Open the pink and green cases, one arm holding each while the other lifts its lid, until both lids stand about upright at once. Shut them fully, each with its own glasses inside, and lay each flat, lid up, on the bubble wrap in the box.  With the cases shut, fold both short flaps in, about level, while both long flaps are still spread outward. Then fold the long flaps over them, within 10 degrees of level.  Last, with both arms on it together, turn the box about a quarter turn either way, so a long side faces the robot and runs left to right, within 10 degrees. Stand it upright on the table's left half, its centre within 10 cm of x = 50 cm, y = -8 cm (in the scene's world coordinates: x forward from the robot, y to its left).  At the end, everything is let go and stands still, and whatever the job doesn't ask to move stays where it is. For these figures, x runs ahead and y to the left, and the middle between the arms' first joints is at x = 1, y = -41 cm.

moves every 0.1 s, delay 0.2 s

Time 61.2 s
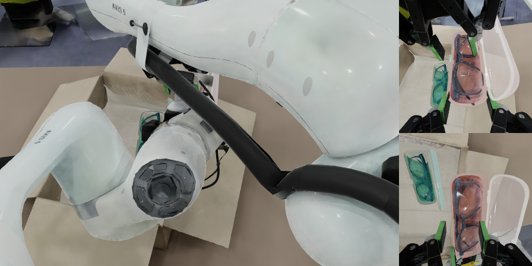C551 R493652400517598490598482492053e546587307 L495659385505561579600500494058e423593245

R493466505
R495478502
R501487500 L486501504
R505491498 L471501508500501500490
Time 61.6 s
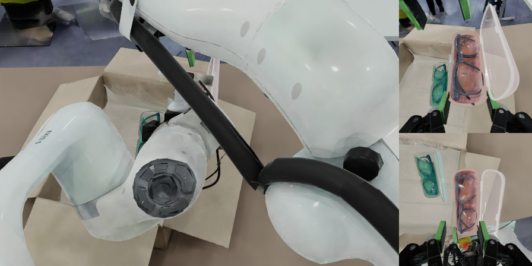C551 R491638402517598490598482492053e543590311 L495659385505561579600499495058e422593245

R507483497 L462502509
R505486498 L476502504
R513501494500499504460 L479501503
R523513490501499509460 L473500506
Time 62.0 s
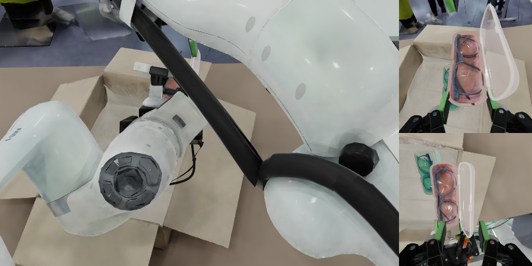C551 R492633401517598490598482492053e545590311 L484660388505561579600499494058e420591245

R531515485502499513460 L462502509501501500490
R521508488502499509461 L476503505
R517511491502499507470 L479502503
R518515491502498508479 L474501505499501500490
